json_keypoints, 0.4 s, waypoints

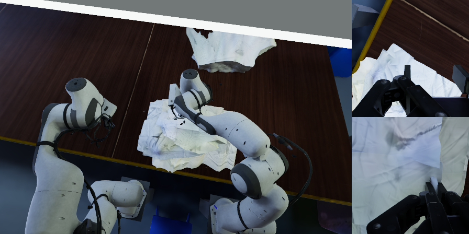R 553 52 266, 0 0 -100, 100 10 0, 9. L 338 427 397, 0 1 -100, 87 50 0, 63. Camera 82 29 1218, 38 7 -92, 18 -98 0
{"right": {"points": [553.2, 52.2, 385.7, 538.7, 50.9, 265.7, 568.0, 53.9, 265.7]}, "left": {"points": [337.8, 426.6, 516.6, 373.7, 448.1, 396.8, 302.1, 406.8, 396.5]}}

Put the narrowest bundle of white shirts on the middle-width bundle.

{"right": {"points": [552.8, 52.7, 385.8, 543.0, 52.2, 265.8, 563.0, 54.2, 265.9]}, "left": {"points": [339.3, 427.1, 515.5, 374.7, 448.6, 395.5, 303.2, 407.3, 395.4]}}
